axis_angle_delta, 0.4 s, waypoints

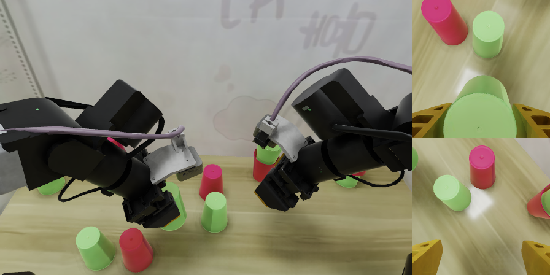R 185 -87 168, 36 42 -83, 76 -65 -1, 66. L 164 102 145, 18 -45 -87, -93 -37 0, 47. Camera -84 56 544, 70 -6 -71, -6 -100 2

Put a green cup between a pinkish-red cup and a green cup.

right position: 0.1 -0.4 0.4; rotation: 0.30 -0.79 0.53 1.1; gripper: 6.7
left position: -4.4 -0.6 -3.7; rotation: 0.02 0.05 -1.00 9.2; gripper: 3.6
